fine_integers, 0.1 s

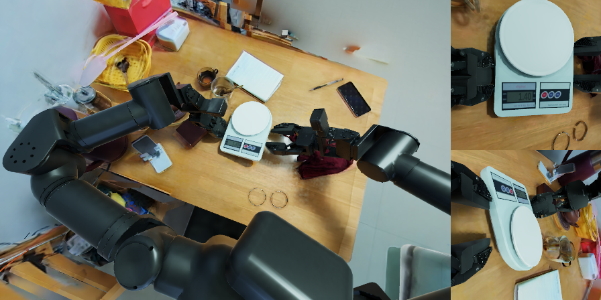R 407 33 45, 0 81 -59, 97 -15 -21, 53. L 377 212 19, 0 -53 -85, -100 -1 1, 0. Camera 172 120 700, 20 8 -98, 34 -94 -1
40674,3285,4538,-18152,-14035,-7148,5322,37746,21230,1892,19140,-18933,5404,0

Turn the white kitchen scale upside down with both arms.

40729,4014,5899,-17925,-13278,-6119,5224,37642,21274,1979,19065,-18949,5419,44
